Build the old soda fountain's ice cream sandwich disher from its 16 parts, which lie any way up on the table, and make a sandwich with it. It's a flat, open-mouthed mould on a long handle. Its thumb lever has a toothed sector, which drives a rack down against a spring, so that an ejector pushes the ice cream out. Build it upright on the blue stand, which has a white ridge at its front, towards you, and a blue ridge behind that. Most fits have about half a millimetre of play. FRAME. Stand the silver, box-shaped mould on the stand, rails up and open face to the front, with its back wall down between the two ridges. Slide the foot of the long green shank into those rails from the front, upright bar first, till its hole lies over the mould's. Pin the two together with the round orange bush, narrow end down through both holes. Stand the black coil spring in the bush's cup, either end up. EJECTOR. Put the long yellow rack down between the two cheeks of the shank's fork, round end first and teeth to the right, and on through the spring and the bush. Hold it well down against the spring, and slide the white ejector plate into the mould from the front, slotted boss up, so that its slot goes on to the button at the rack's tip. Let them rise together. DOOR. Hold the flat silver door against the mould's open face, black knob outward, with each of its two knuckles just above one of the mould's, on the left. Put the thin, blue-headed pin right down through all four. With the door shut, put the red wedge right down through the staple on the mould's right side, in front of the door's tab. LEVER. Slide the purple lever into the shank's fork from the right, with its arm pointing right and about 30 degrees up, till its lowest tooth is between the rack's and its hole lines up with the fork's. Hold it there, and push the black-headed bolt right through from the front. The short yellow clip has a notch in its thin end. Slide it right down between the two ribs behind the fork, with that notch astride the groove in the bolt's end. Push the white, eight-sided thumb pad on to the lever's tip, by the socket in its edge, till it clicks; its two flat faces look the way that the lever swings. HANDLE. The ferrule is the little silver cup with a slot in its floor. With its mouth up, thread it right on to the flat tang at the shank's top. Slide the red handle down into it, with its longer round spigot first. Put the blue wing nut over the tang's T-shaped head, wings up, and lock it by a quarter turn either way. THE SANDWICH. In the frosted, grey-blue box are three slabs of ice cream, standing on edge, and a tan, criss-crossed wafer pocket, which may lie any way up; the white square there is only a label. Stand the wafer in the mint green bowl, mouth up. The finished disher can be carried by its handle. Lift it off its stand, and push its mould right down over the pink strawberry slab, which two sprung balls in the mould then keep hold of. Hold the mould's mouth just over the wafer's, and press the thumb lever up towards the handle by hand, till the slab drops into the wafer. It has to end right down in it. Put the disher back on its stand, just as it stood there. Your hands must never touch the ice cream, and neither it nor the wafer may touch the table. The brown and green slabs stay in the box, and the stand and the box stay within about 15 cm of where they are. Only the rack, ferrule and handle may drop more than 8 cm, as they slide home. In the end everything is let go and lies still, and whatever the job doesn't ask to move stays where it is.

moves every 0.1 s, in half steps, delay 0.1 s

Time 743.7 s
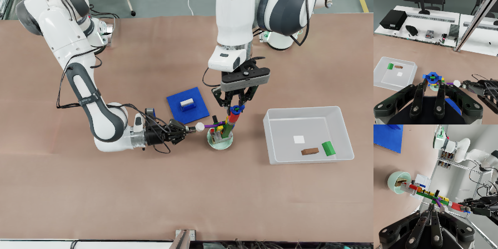C569 R498700320599505514500407537000e385633402 L530666323510588453403498476032e595591449

L503500506
L503498506
L503496506
L505496508
L505496508
L505496508
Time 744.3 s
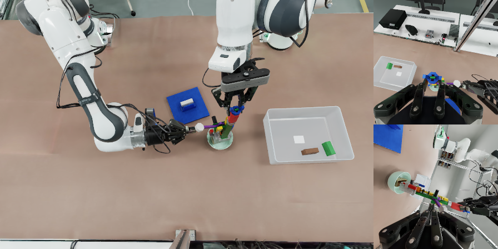C569 R498700320599505513500407537000e385633402 L530666323510588453403498475032e595591449

L505496508
L505496508
L505496508
L505496508
L503498506
L501498505
hold
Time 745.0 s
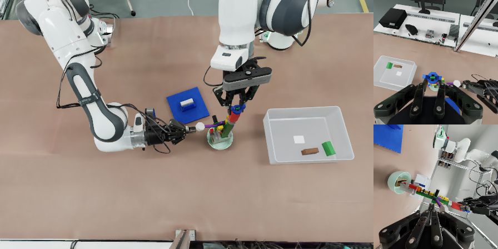C569 R498700320599505513500407537000e385633402 L531666324509588453403497475032e597591449

hold
L496502500
L496502500
L496502500
L496502500
L496504500
L494506499
L493506500
L493508500
L496508500
